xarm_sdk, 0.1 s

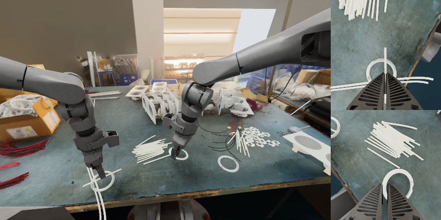R 196 -25 87, 12 16 -98, 82 -57 0, 13. L 120 290 55, -2 1 -100, -85 -52 1, 2. Base. Camera -236 23 587, 86 -1 -50, -1 -100 0
right.set_servo_cartesian([196.0, -24.6, 87.1, 179.8, -11.5, 55.0])
right.set_gripper_position(91)
left.set_servo_cartesian([119.8, 289.6, 54.7, 179.3, 0.9, -58.8])
left.set_gripper_position(15)
base.move(0.0, 0.0, 0.0)

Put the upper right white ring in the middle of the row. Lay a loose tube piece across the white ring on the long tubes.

right.set_servo_cartesian([185.5, -7.9, 86.8, 179.8, -11.6, 62.9])
right.set_gripper_position(0)
left.set_servo_cartesian([125.1, 301.8, 46.5, 179.7, 0.4, -58.8])
left.set_gripper_position(0)
base.move(0.0, -0.2, 0.0)
